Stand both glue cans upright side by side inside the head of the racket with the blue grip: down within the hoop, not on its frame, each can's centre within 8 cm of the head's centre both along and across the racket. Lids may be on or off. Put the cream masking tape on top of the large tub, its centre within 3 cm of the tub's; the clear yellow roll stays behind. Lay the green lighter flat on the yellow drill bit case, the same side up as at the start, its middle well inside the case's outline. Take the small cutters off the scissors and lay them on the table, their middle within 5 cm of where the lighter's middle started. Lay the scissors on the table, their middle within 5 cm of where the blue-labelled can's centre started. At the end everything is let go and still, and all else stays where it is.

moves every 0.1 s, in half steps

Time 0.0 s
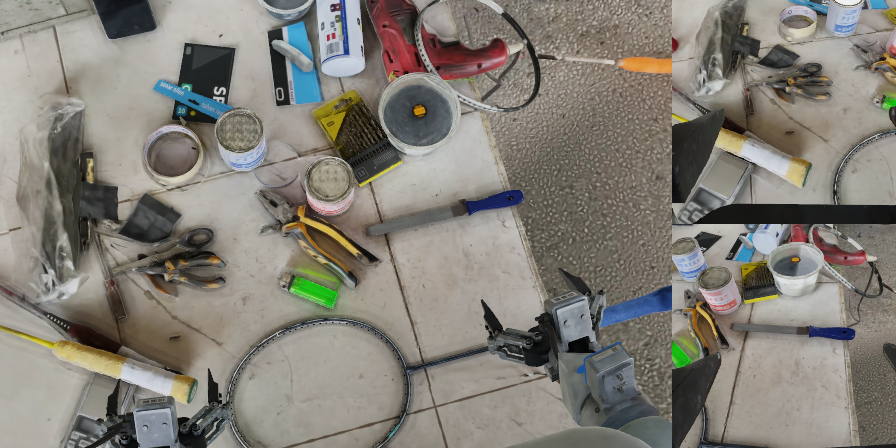C575 R552809313470558576593501537101e614731183 L449808286487559579599507511102e466730142

R481510512496500499500
R462520525492498497500
R433526544491498497500
R422536553487498493500e476586587
R406538562487498495500e471590606
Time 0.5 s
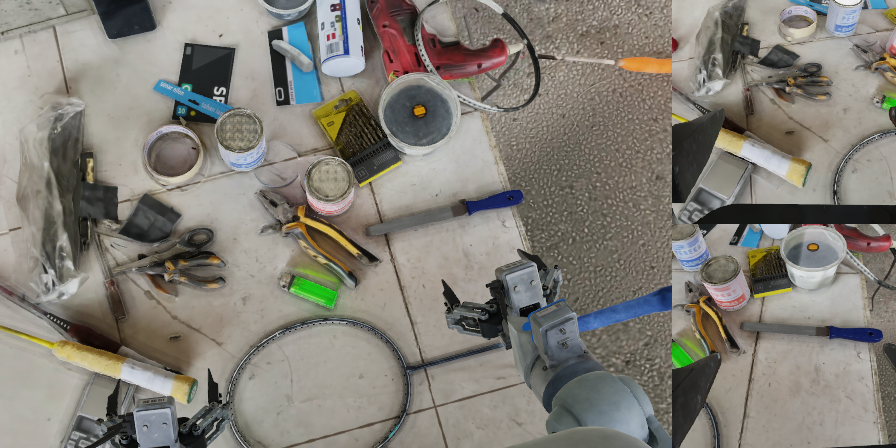C575 R539816321472566570593500537101e609745197 L449808286487559579599507511102e466730142

R405542564486496493500
R401544565486496493500
R401544565486496493500e492560671
R406544562484498492500e534536716
R418548564486494486500e510520711
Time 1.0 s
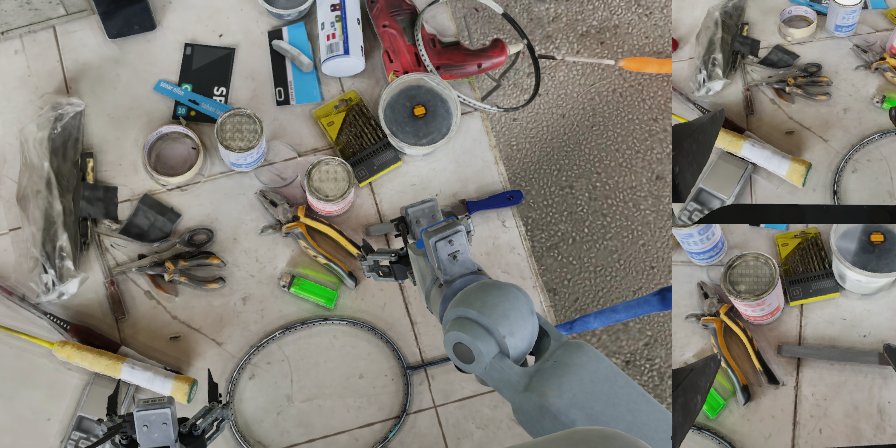C575 R515827336475577558592501538101e602761233 L449808286487559579599507511102e466730142

R422542559489492490500
R435544553490496492500
R450544544490498492500
R460542535491498495500e464494578
R482538528494498494500
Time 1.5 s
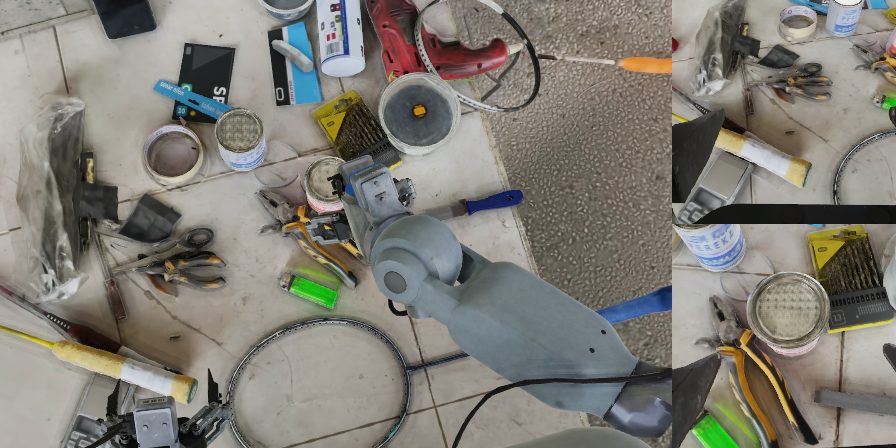C575 R501836348477583550591500541101e593761261 L449808286487559579599507511102e466730142

R490534522496498494500
R495522509e496492530
R499508502e506492519
R504502501
hold
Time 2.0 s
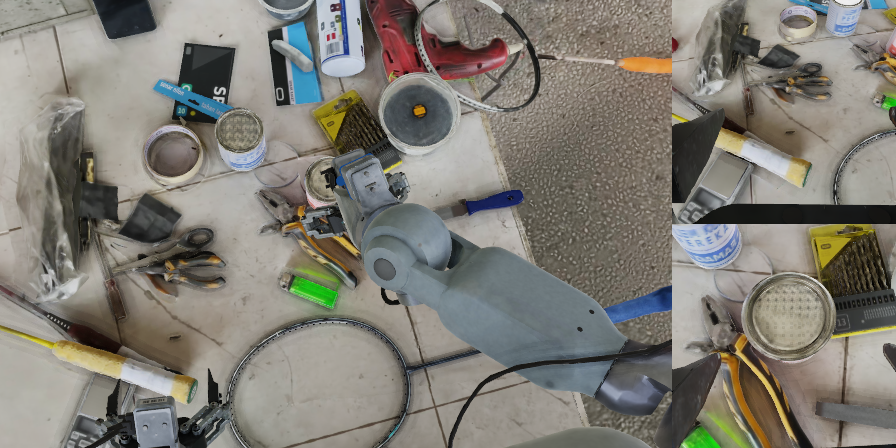C575 R499840350478585549591499542101e591760266 L449808286487559579599507511102e466730142

hold
R495514507
R489526513
R486534516
R488538517e492484548
R491538518e494480553
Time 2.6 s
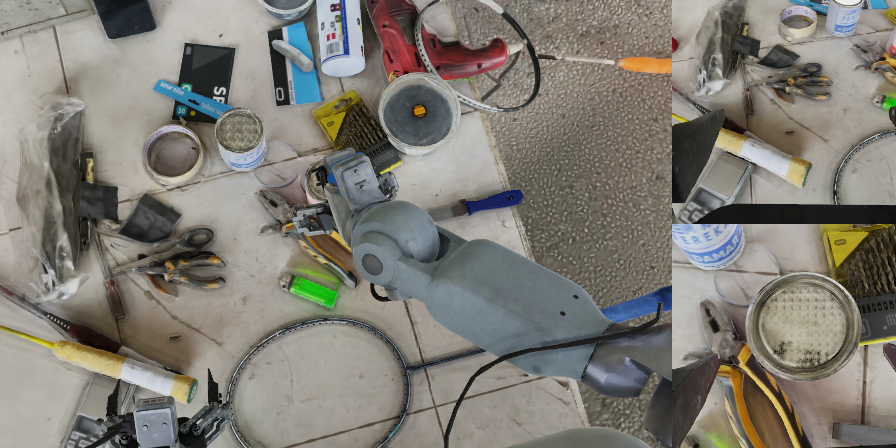C575 R496847353478585549591500541101e588759272 L449808286487559579599507511102e466730142

R498536523
R497532516
R494528511e487488530
R496520511e494484534
R500514513
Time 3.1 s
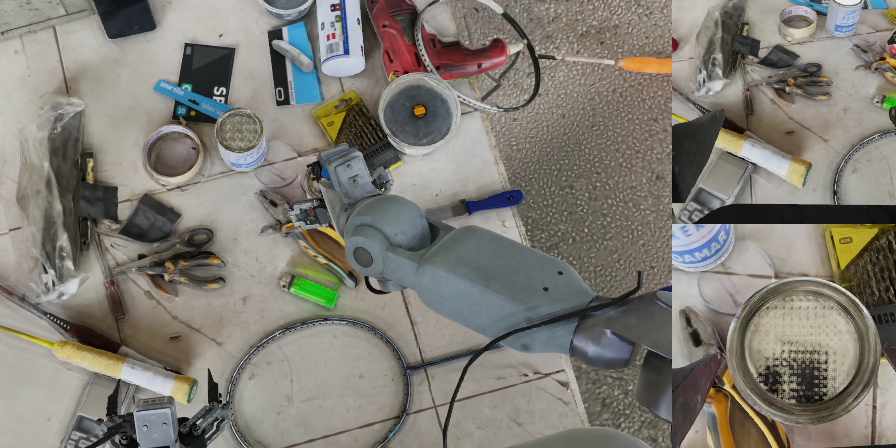C575 R495853356478585549591499542101e586756279 L449808286487559579599507511102e466730142

R502510507
R497504501
R496500501
R496498501
hold
hold
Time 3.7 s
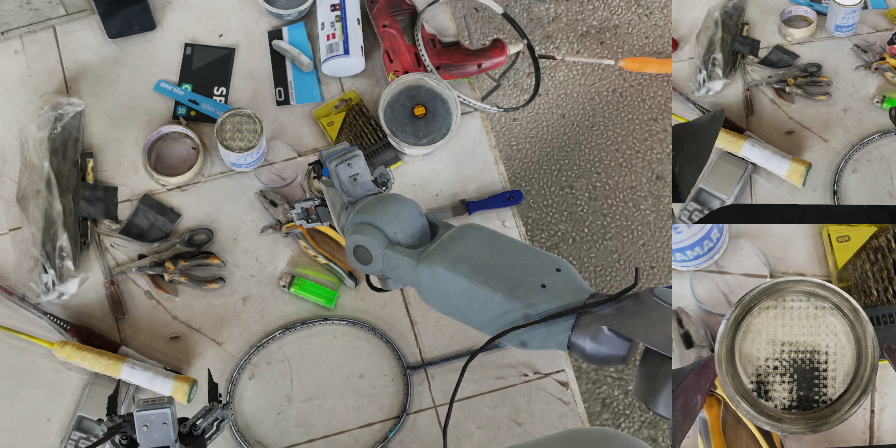C575 R495854357479585549591499541101e585756280 L449808286487559579599507511102e466730142

R498500499499500502460
R498500499499500502460
R500500500500500500460
R500500500500500500460
R500500500500500500460
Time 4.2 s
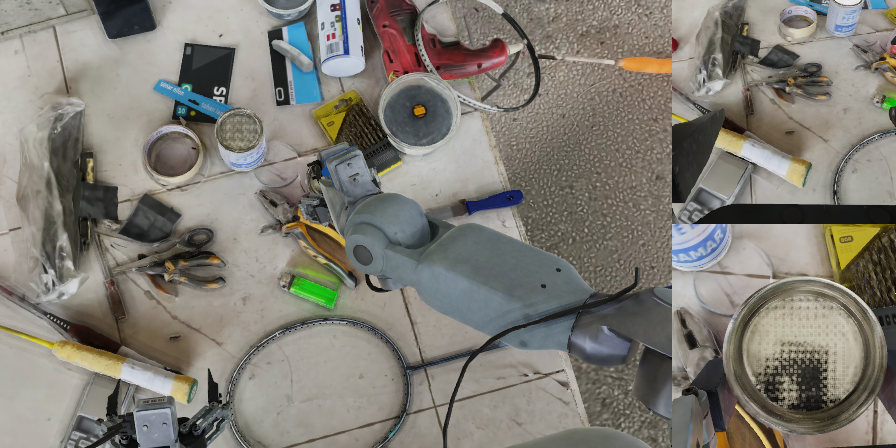C575 R495854357478585549591500542069e585756280 L449808286487559579599507511102e466731142

R500500500500500500460
R502500501500500500460
R501472496 L504508525496504501500
R502444494 L507518551494508500500
R495432454501488503490 L512522587491512501500
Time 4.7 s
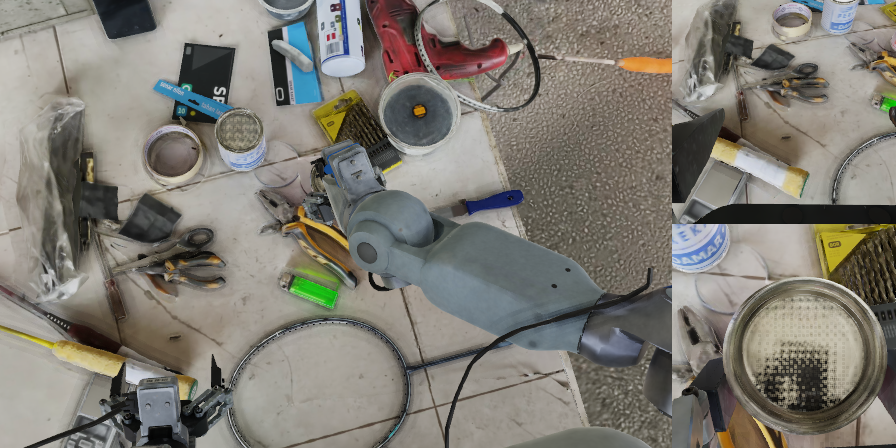C575 R497848355479585548590499543069e590755279 L450811292490563577599508507102e462737149

R493438411501478503490e578482496 L513532602487516502500e436584598
R500470373499472502490e582480491 L515530620489518500500e428586619
R497484365501470503490 L514536622487518502500
R499492360499470502490 L518540623487518502500
R498496357499470502490 L515538626487518502500
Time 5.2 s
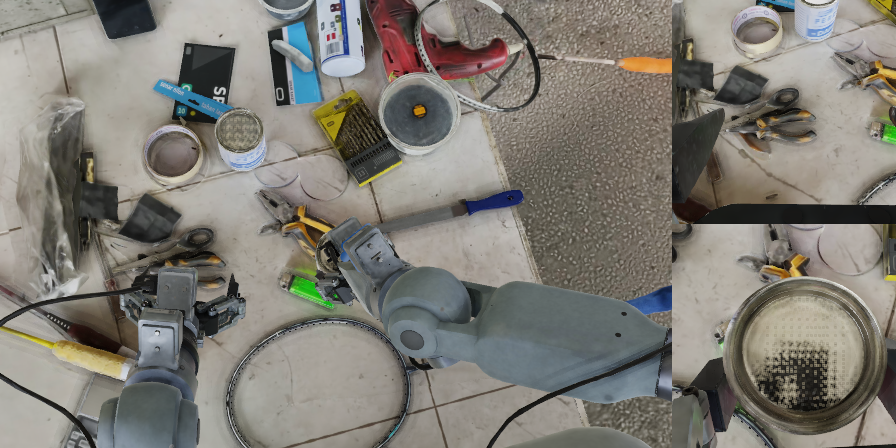C575 R499843325468585542578498563069e607751275 L455820321501572569599507491102e447755180

R499496364499472502490 L512542623485518501500
R501498365497474503490e542480494 L508540622483518505500
R500500379499476504490e534480501 L505544616485520507500e390458686
R501502394499478502490 L507542617485520505500
R500512415499482502490 L503544605485516505500
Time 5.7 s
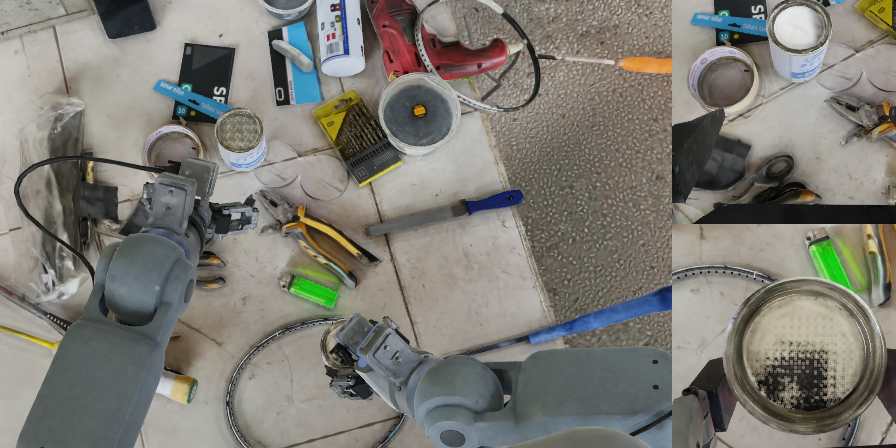C575 R500844295459585534563499578069e616748272 L459830351512581558596506473102e423751223

R500522428499484502490 L503540594486512504500
R501530460500490500490 L502542573489510502500
R503536484 L498542561490508503500
R500520500 L497542539492506504500e508472573
R499506497e493498514 L497536527495506502500e503474556
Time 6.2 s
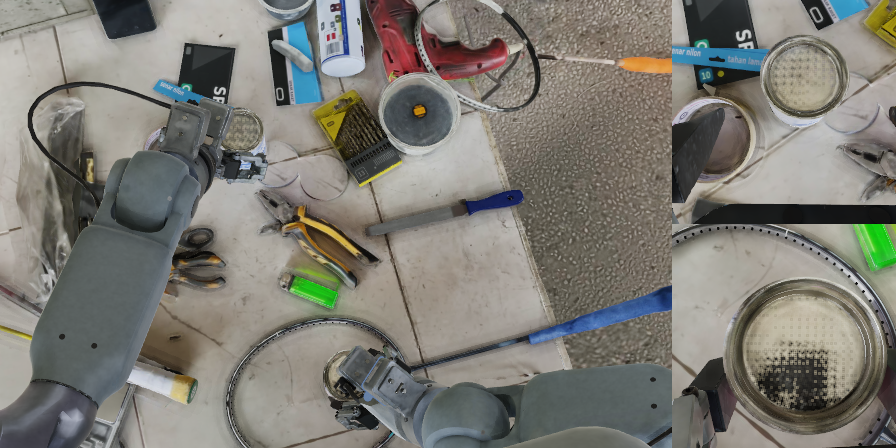C575 R501851288457585531558499581069e616749271 L462839367516585550593504464102e426745247

R494498498e495496515 L490522509497504503500
R497498503 L493508502
R497498503
hold
R497498501
R497498501
R497498501
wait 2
R497506501 L509512503
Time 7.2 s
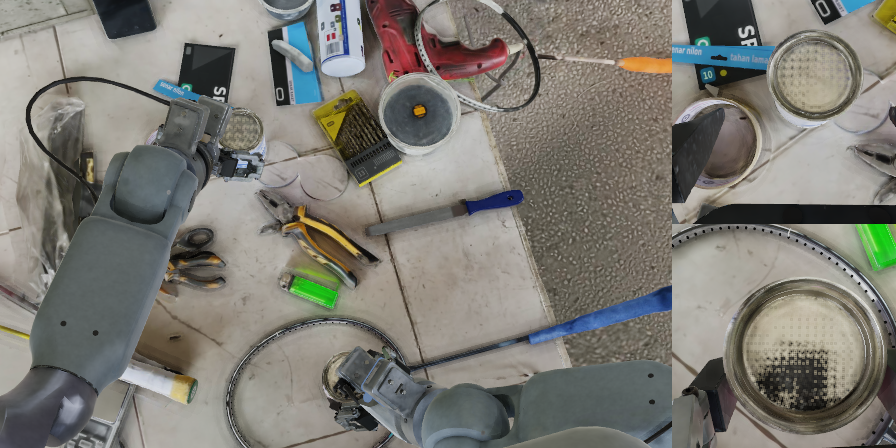C575 R501851288457585532558499581069e615748273 L461841368516586549593504464102e426744250

R498516499 L520524505
R501518498 L522534510
R503518499 L512540515
R501510498 L505540517e525492537
R501506496 L500538517e523490538
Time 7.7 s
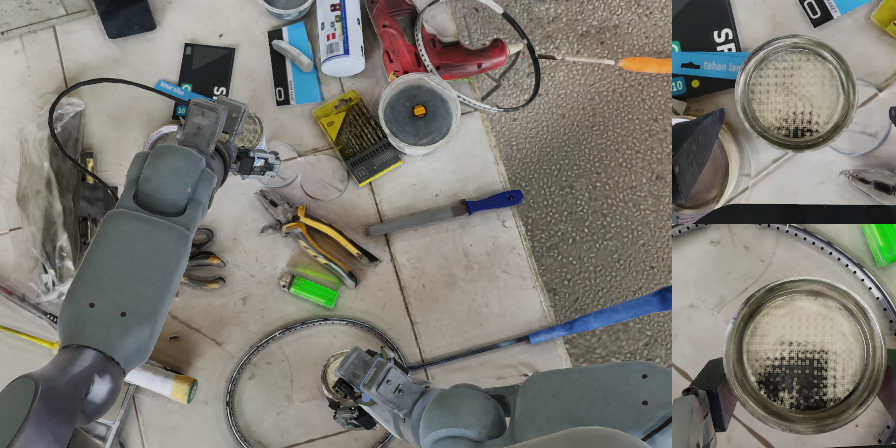C575 R501854288457584532558499581069e614749273 L466849371516585549593503463102e433744256

R501502496 L497532516
R501502496 L498528512
R501502496 L497522508
R501502496e498496512 L497518508
R501502496e498496512 L499510504
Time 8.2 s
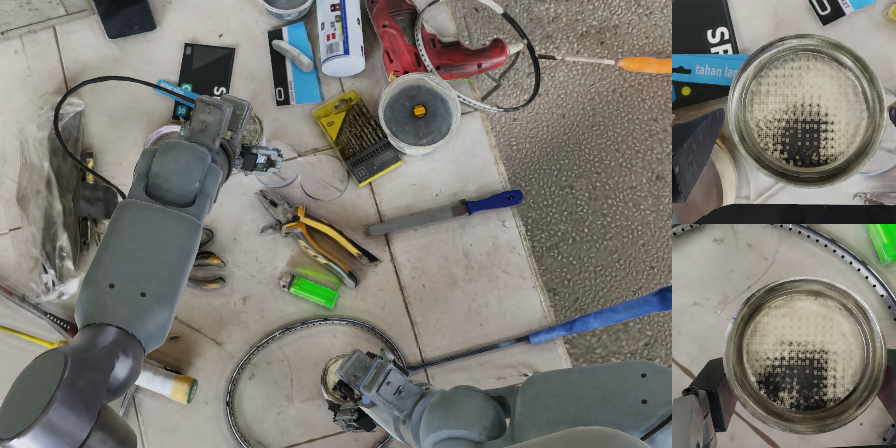C575 R500854287457585531558500581069e614749273 L466855374516586549593504463102e438744261

hold
hold
hold
hold
R502500501500500500522 L497500501499500502460
R502500501500500500522 L500500500500500500460
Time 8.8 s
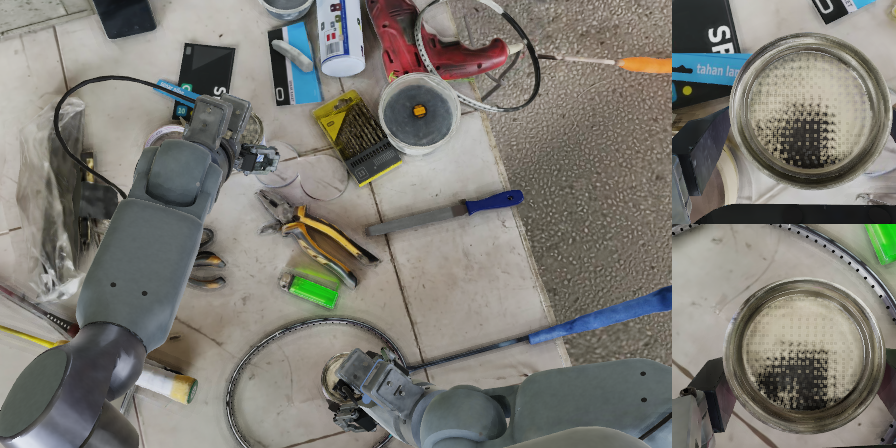C575 R500854288457584532558499581077e613749274 L466855374515586549593504463082e439744262

R500500500500500500519 L502500501500500500460
R501500498500500500507 L502500501500500500460
L502500501500500500460
L503500499500500500460
L503500499500500500460
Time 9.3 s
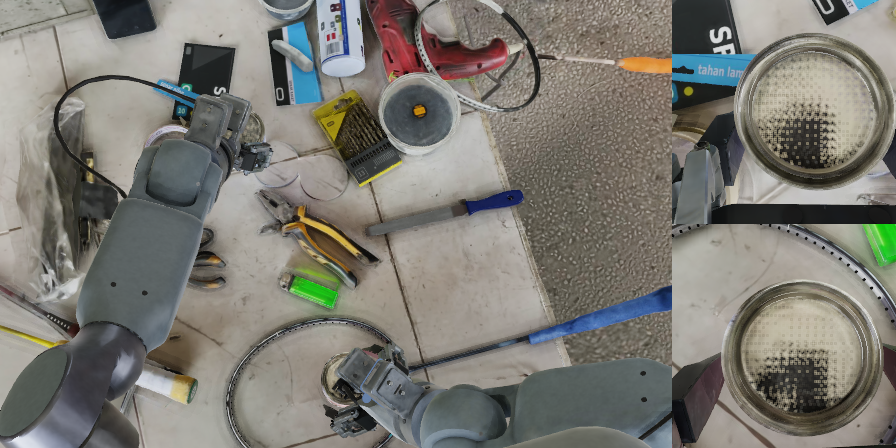C575 R500854288457584532558499581090e614748274 L466855374515586549593505464069e437743261

hold
R501474498 L503472499
R501448498 L503444499
R496412499498496499500 L500410487
R493390502497494497500 L502394469
R478400539498490495500 L494422428503506497490
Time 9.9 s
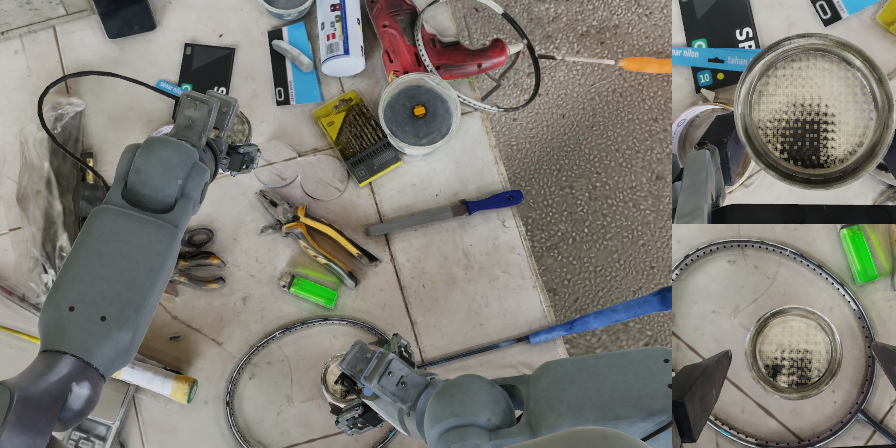C575 R502837288459587528555499583090e617744278 L462840367514586548593505464069e425742251

R465424568496486494500 L494450398503508497490e410480407
R462480601496486492500e455466590 L483488375e416476402
R460528607496486492500e436466596 L485500376501506498490
R475554606500488489500 L492506372501506496490
R484556594498490489500 L492508372
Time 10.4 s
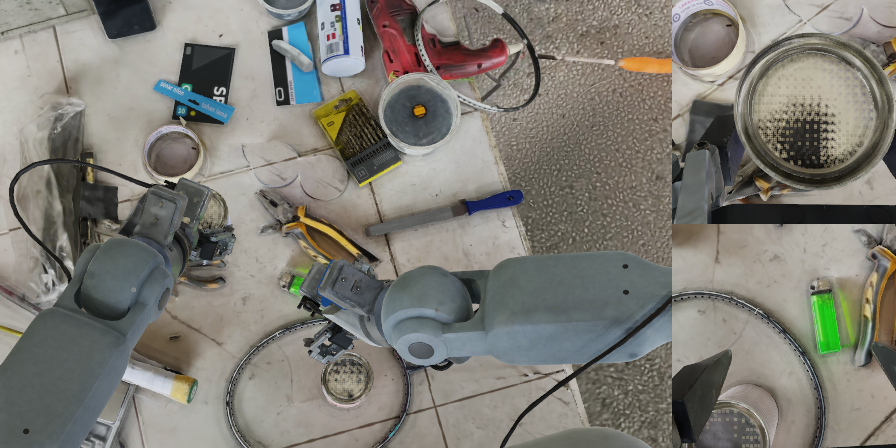C575 R492838310462590519544500590090e606738295 L455839336516586548592505461069e407737227

R484554569497492490500 L513508373501504498490
R486552559498494493500e438476550 L533506376501506498490e466468429
R491548531498494493500e445474546 L560506379501506496490e478474441
R496540524500494494500 L571508383499506497490
R497524508 L585510390499506497490
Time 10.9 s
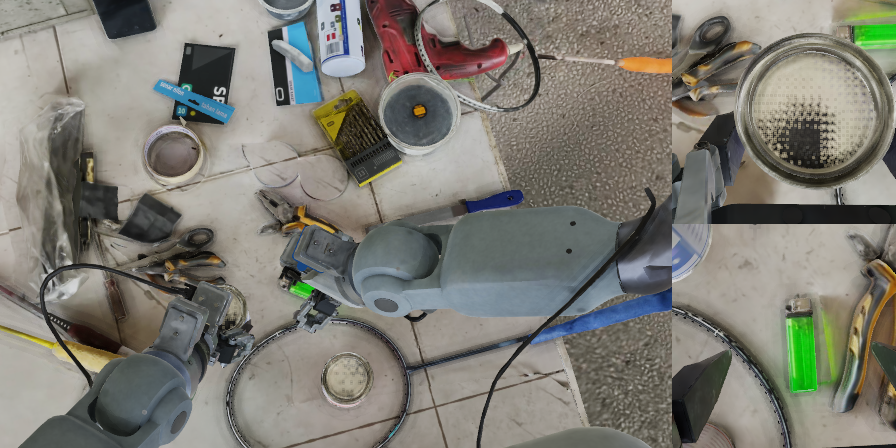C575 R489848319465592515539500592090e593734305 L464842306517586548591505458069e401731209

R501510504 L585508398
R499502504e482472528 L577510408
Re477466534 L569514418499504497490
R502498507 L556520439
R503500503 L547526451
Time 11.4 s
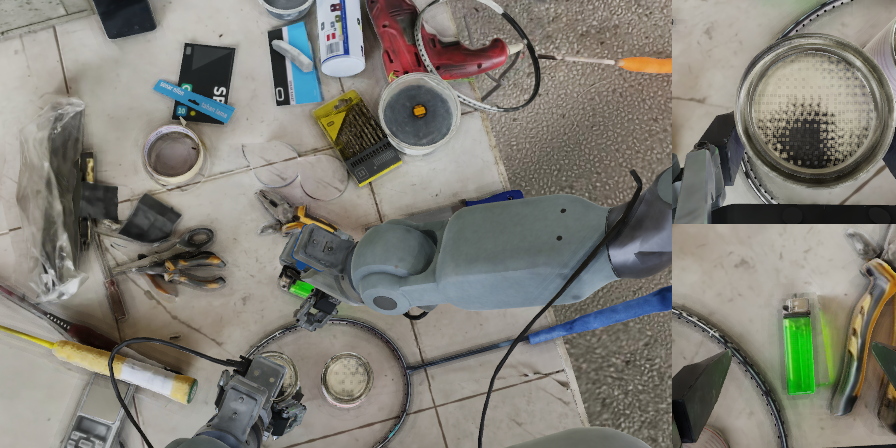C575 R489849319465592515539499592090e590730309 L480846286518586548590505456069e404734202

Re485480518 L525532473
Re481474523 L508536488
R499500504 L500522500
L503506499
hold
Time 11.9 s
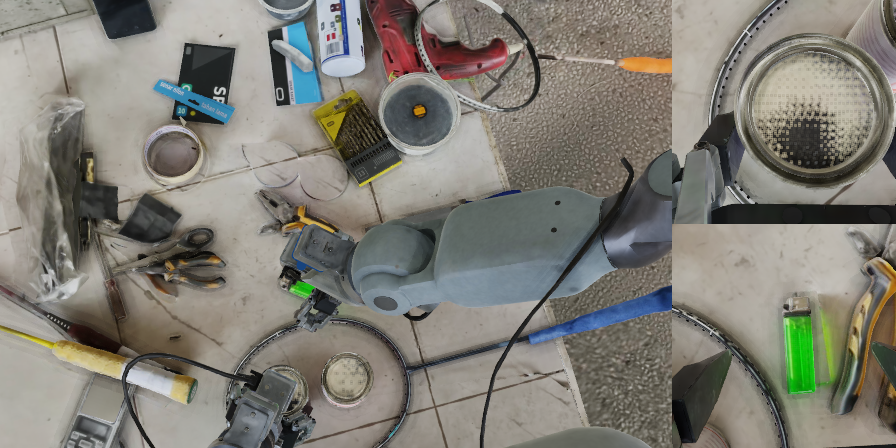C575 R489849319465593515539499592090e588727311 L482852283518586547590505456069e407737202

hold
L504498501
L504498501
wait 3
R492512504500498500460 L502506501
R485524505500498500460 L502516501
R487532508503498499467 L498520499
R492538506501496498485e463502504 L496518499
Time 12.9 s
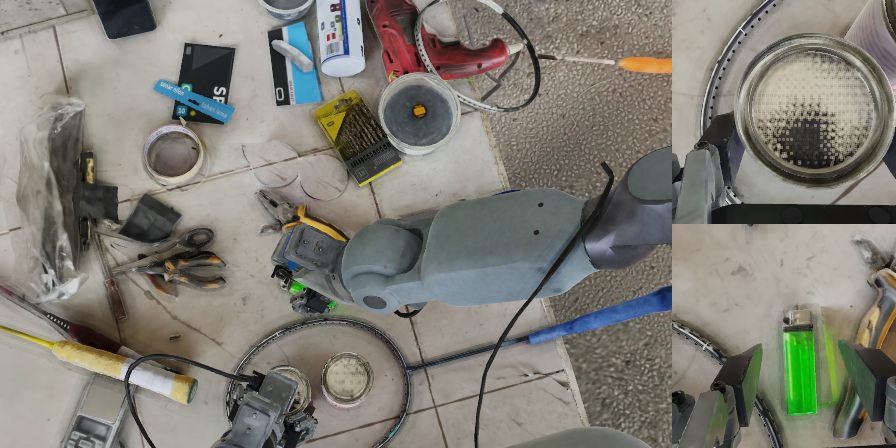C575 R485853320465592515537500593050e584728311 L482854283519586547590504456069e408738202

R492534504498498499495e464500504 L496510499
R496526511 L498504499
R499522510
R497520501
R501512498
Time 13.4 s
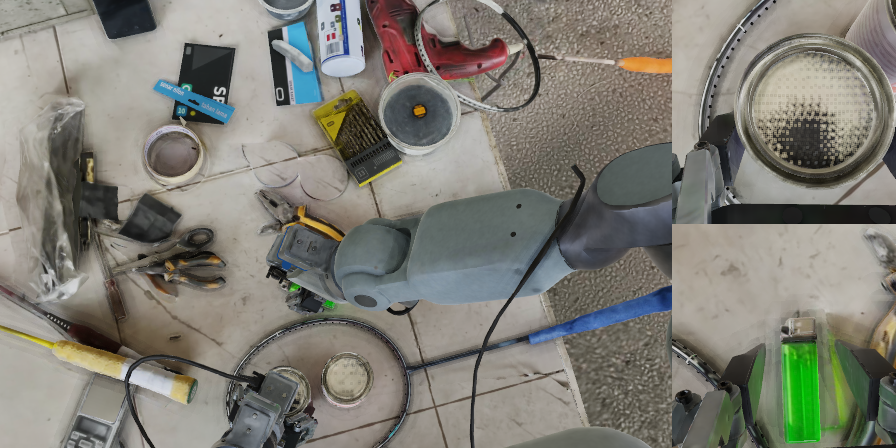C575 R484859321465593514537500593047e578729311 L482855283519586547590504456069e408738202

R501506498
hold
R501502496
R501502496
R501502496
R501502496
R501502496
R501502496
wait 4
R501500498500500500460 L498500499500502500522
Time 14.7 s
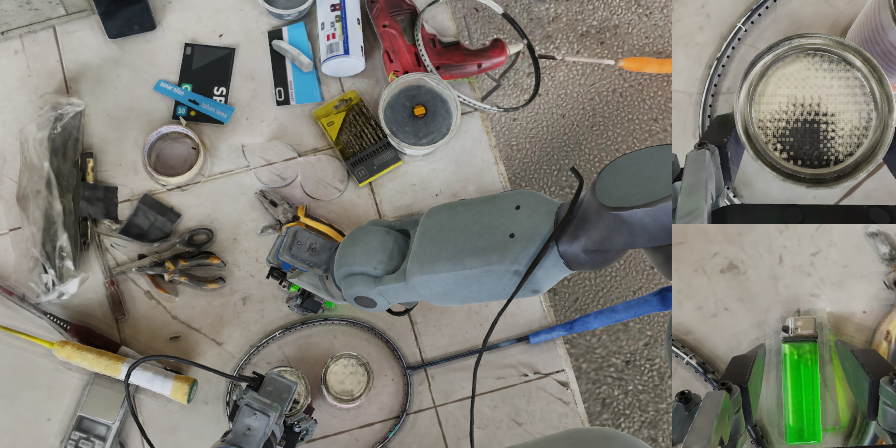C575 R484859321465593514537500593041e578730311 L482855283519586547590504456069e408738202

R500500500500500500460 L498500499500502500522
R500500500500500500465 L497500501500500500519
R502500501502500501479 L496502499500500500507
R502500501502500501479
R502500501501500498479 L496502499
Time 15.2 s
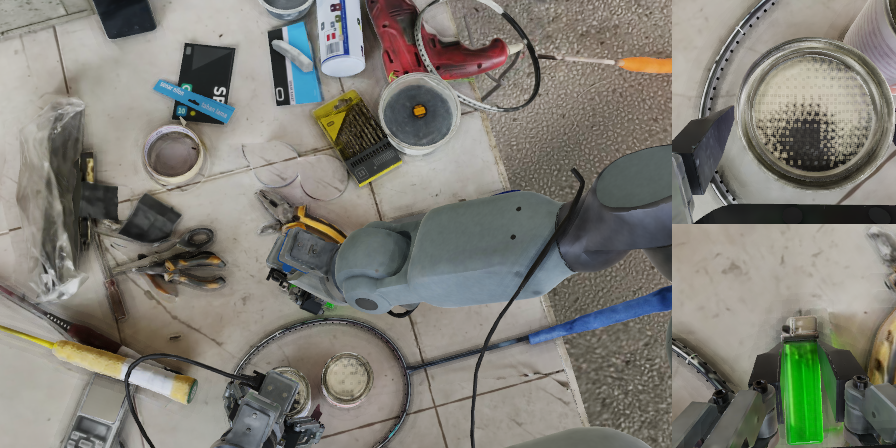C575 R484859321464592515537499593022e578730311 L482855284520586548589504456090e408738202

L496502499
L496502499
R501472503 L496474499
R501442503 L499448497
R501410528 L505420504499486496500
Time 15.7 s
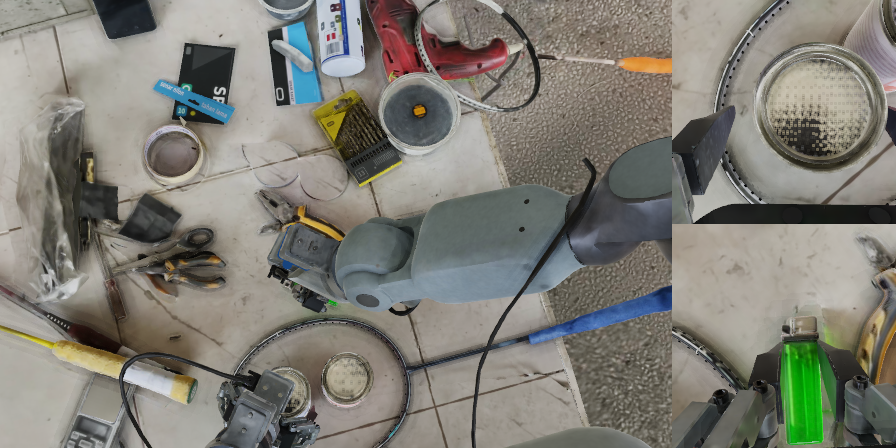C575 R485853321466593514537499593022e581726313 L481849283518586547591505458090e406736201

R504396548 L509410503499474491500
R516428593501502503490 L506410506498460489500
R523464616e503442529 L501416509496448488500
R541496637e488454523 L487438531498444487500
R545508648505504498490 L474458548498446487500
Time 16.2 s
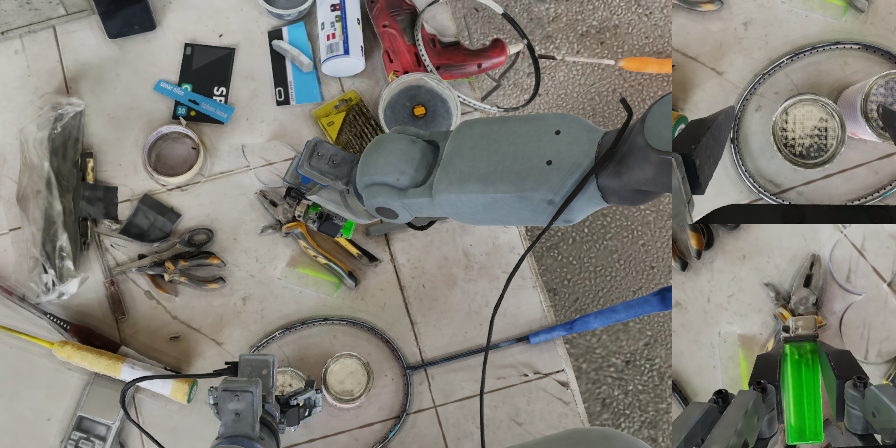C575 R490841345464592513537501593022e583714319 L478831287505587549600495499090e409737194

R542514640503506499490 L454490558498444489500
R539516637 L455508561498444489500
R537516630505504498490 L449524554495442490500
R537516617505504498490 L448524556496442488500e568556507
R530526589 L448524558496442488500e572556513
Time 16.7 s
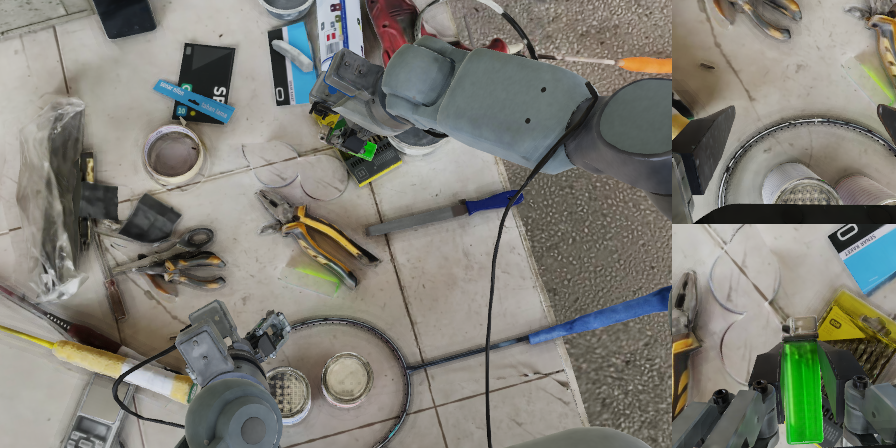C575 R498846373465592514538500592022e574715319 L468833303490589545586485549090e422749197

R528534576 L445524555493442489500
R520538545 L446524555493442489500
R514536526 L444522561495442490500
R509522510 L446528557495442490500
R506508506 L446530555495442490500
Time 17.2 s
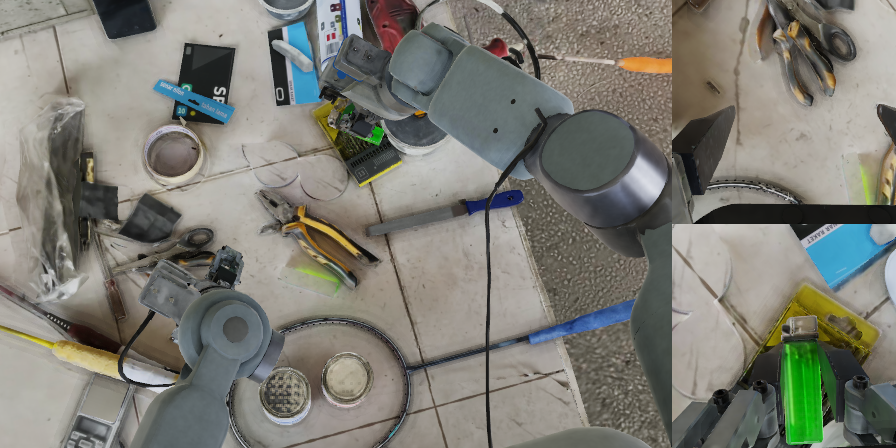C575 R500853380465593515539499592022e563723315 L455839318479592532547482586090e438760208

R504498508 L454536545495446490500e562524560
L461540539495450490500e551518558
L474542520494462492500
L481538510496470494500
L493524502497484497500
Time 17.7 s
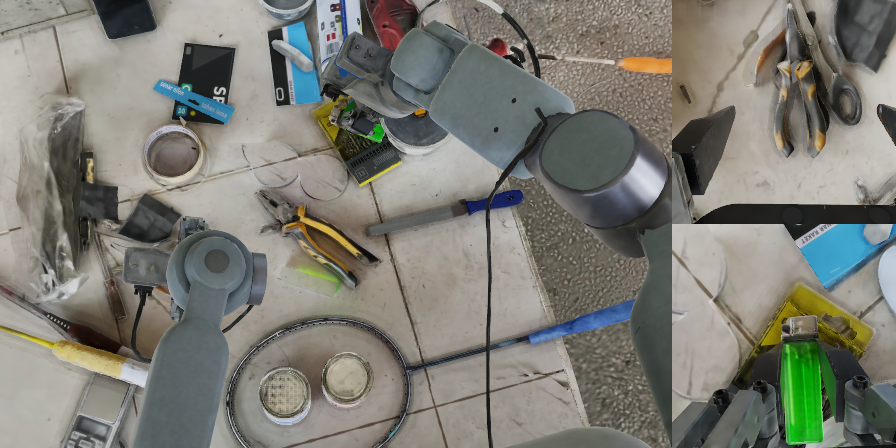C575 R501853381465593516539499592022e563723315 L448848325476595520513482598090e449763220

L498508499e495498507
hold
hold
hold
hold
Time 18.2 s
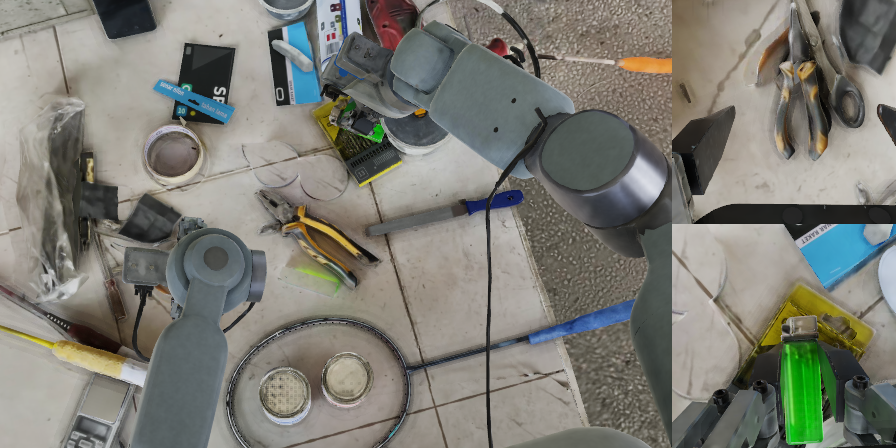C575 R501853381465593516539499592022e563723315 L448848325476595520512483598090e448763221

R500508500 L494512504500500500460
R500516500 L486526510500500500460
R503520499 L485536507500500500468
R504518499 L489536507500500500487e488494515
R506510502 L492532504e486494516
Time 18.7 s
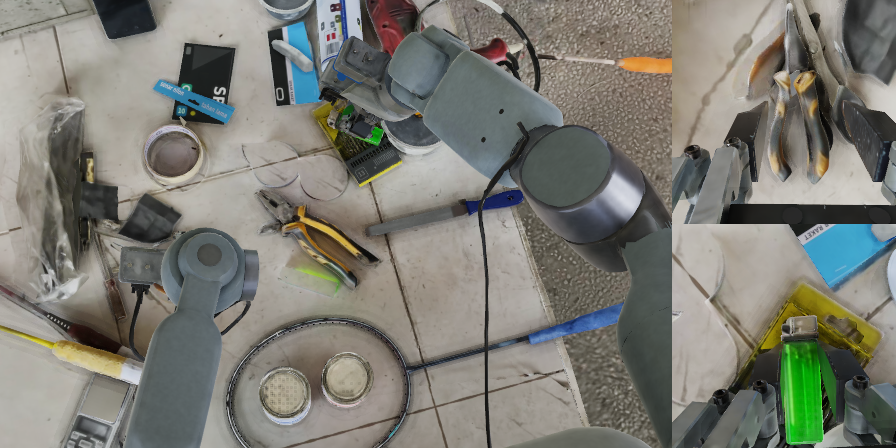C575 R500856381465592516539499592022e559726312 L446855328476595521512482598048e447763223

R506506502 L488526504
R502502501 L493522502
L497520501
L502512501
L503504499e490496505
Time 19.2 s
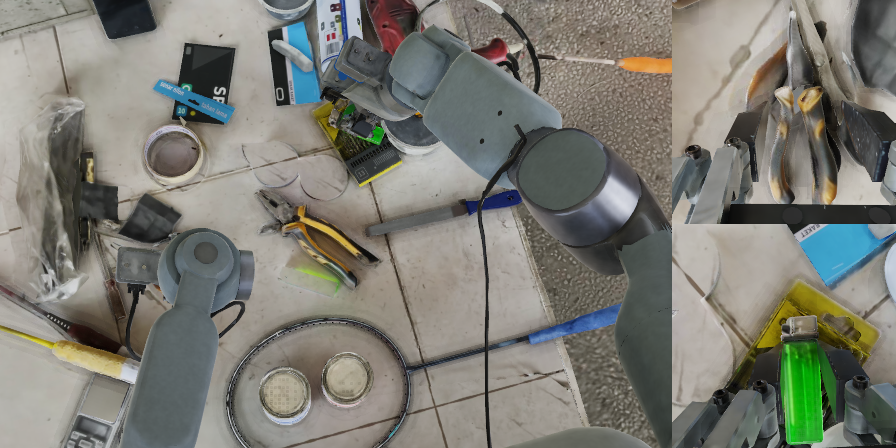C575 R501856381465592516539499592022e559727312 L444859328476595520512482598048e446762225

L504500499e490496505
hold
hold
hold
R501500498500502500540 L501500503500500500460
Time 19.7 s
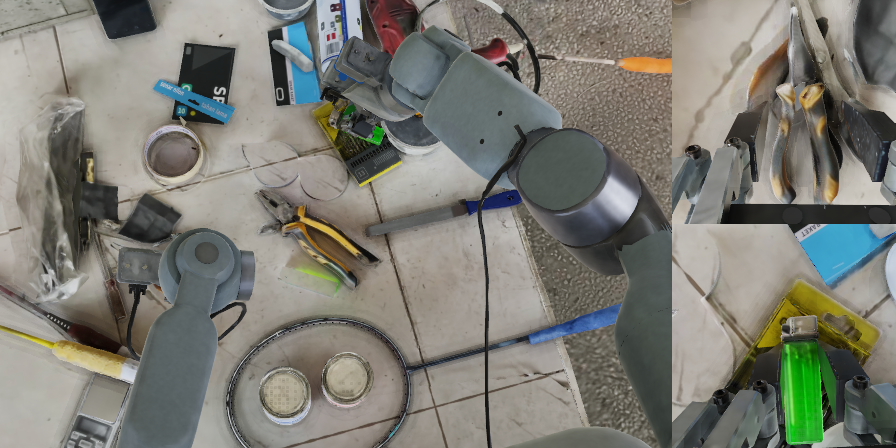C575 R501856381466593516539499592024e559727312 L444859328476595520512482598042e445762226

R501500498500502500540 L501500503500500500460
R501500498498500499540 L500500500500500500464
R499498502500500500540 L503502499500500500468
R502498505500502500540 L503502499500500500468
R503500503500500500530 L503502499500500500468
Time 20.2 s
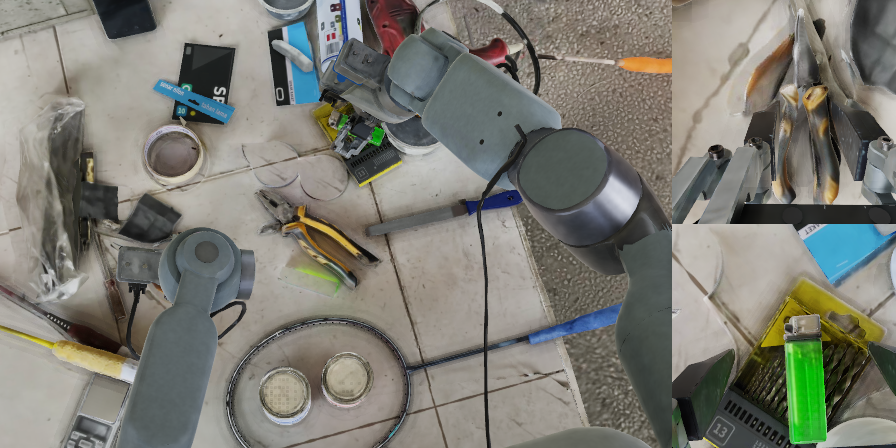C575 R501857381466593516540499592092e559727312 L444859328476595520512482598033e445762226

R502498505500500500515
R500500500500500500505
hold
hold
R503498503
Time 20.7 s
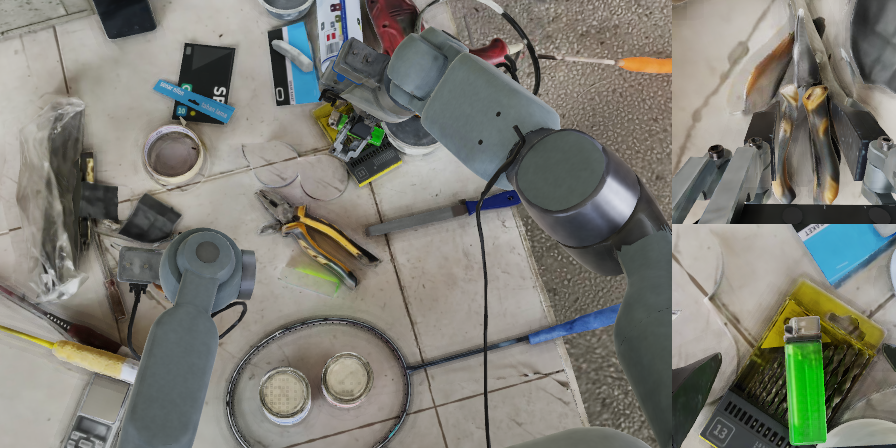C575 R500857381466593515539499592101e560726312 L444859328476595520512482598033e445762226

R503472503 L503474499
R503446503 L505446498
R503410497502504505500 L546436501491510501490
R503394480503508510500 L587444499484518503490
R530400451506512513500 L620466502482522502490
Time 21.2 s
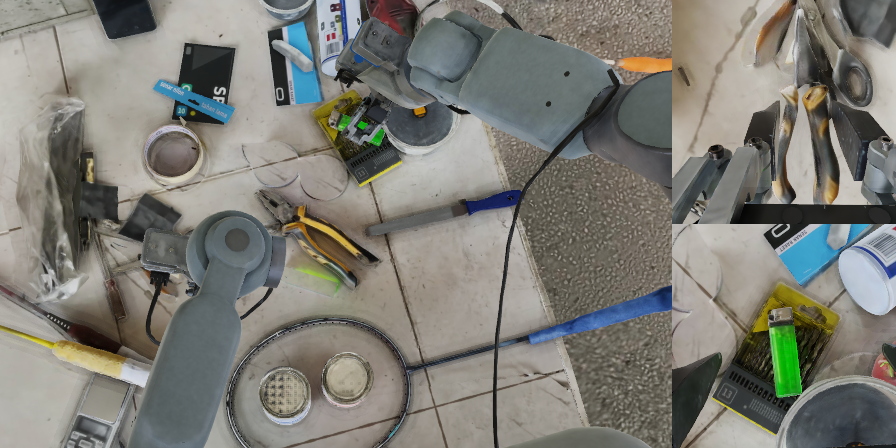C575 R507839382466591522546496588101e582712319 L456849325475596513520492598033e447762229

R547412432507516515500e669450485 L622486497482522504490e534496559
R569438412505518517500e665472461 L607504491482520504490e532492560
R571452413507518517500 L592510492483518505490
R579464409507518515500 L570520493485514505490
R584466413505518515500 L557526495486514504490
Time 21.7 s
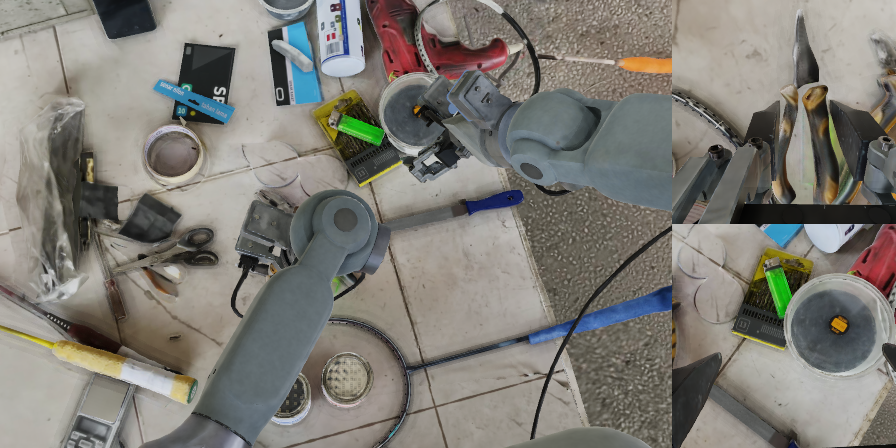C575 R529826365461584537563495578101e620703309 L482851323474596502535507593033e457761241

R585466416505520515500 L525532496490508503490e504486537
R588466419507520515500e604482410 L505534498e487486531
R584472419508518513500e590482409 L487520502
R578472430506518513500 L489506500
R561474441505516510500 L494498504
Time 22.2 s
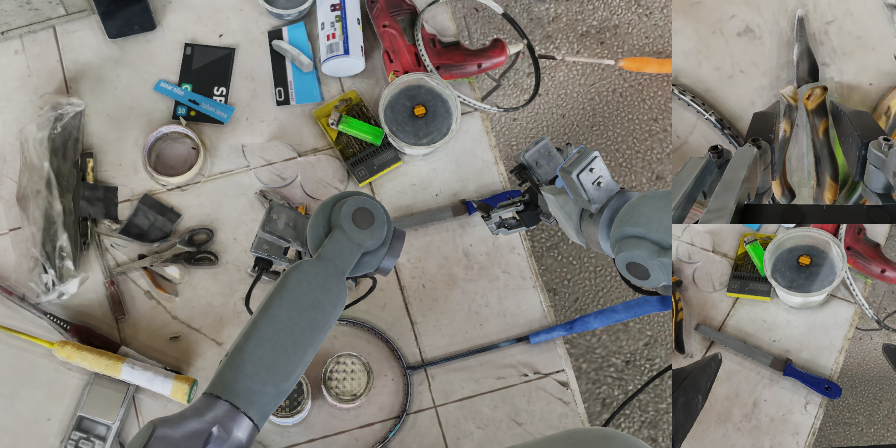C575 R551818348459576550576498565101e643697288 L484856322473596500537510592033e457759246

R558480450506514508500 L497498503e476486519
R542486460504510508500 L497498503e470484524
R537490468502508505500 L488496509
R516492484 L494498504
R505500493 L496500501
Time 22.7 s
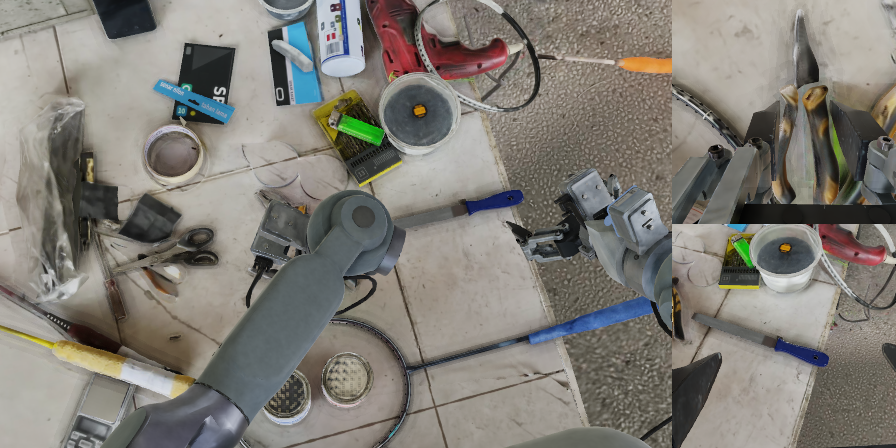C575 R560815340460573555581499559101e649693280 L484856322473596500537510592033e454757249

L496498501
L496498501
L496498501
hold
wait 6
L500510500
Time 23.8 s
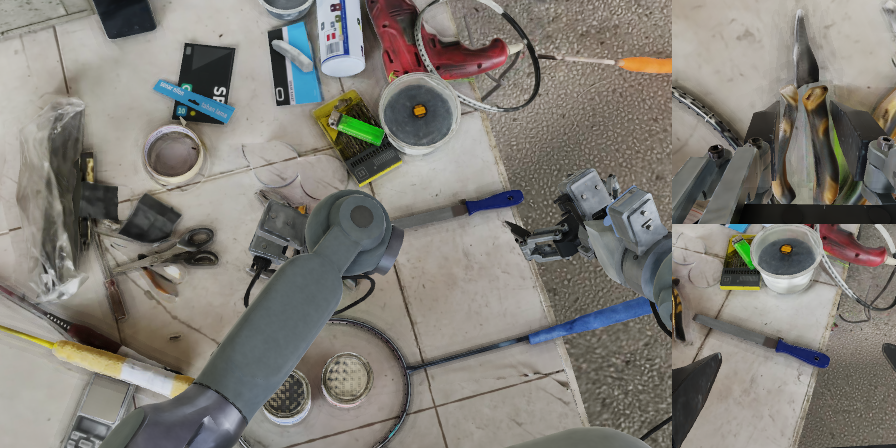C575 R560815341460573556581500559101e649693280 L484856323473596500537510592033e454757249

L500518500
L501520498
L503518497e492490516
L503512497e488490515
L493504502
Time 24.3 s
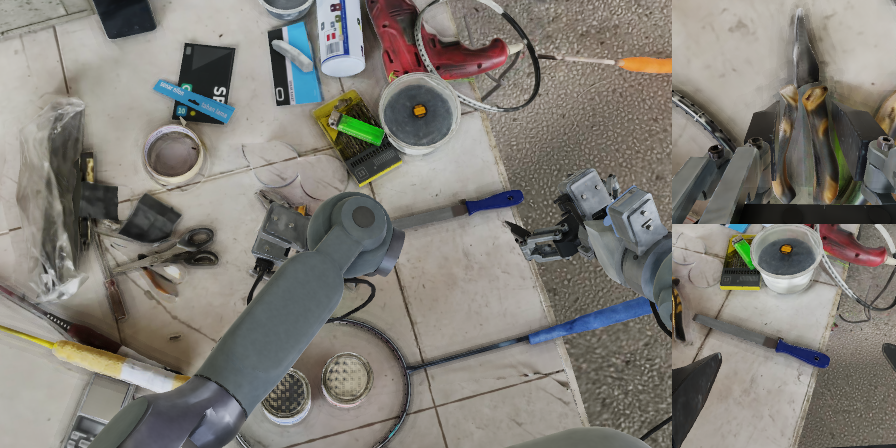C575 R560815341460573556581500559101e649693280 L484859322473596500537510592033e454756251

L494504500
L494504500
L494504500
L494504500
L494502500
L494502500
L494502500500500500519
L494502500500500500519
L496502501499500502516
L502500501500500500505e488488517
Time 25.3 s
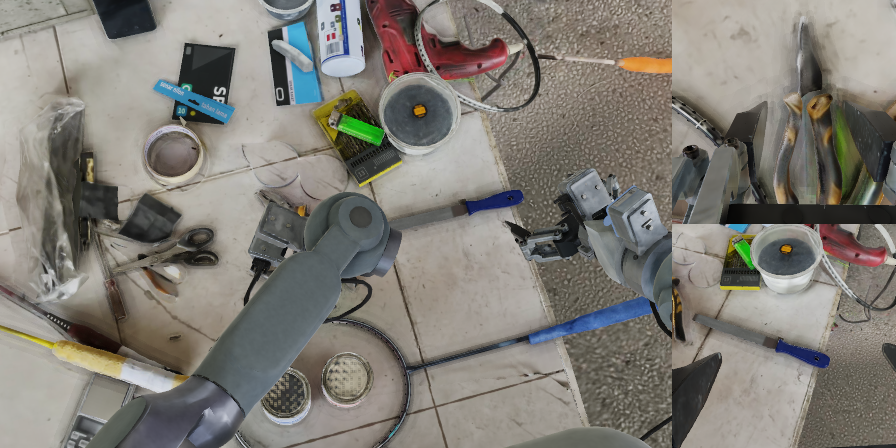C575 R560815341460573556581500559101e649693280 L484860322473596500537510592050e453755252

L502472501e470482519
L492442506
L471430528507484505500
L444430546510470508500
L419454556509466510500e477470536
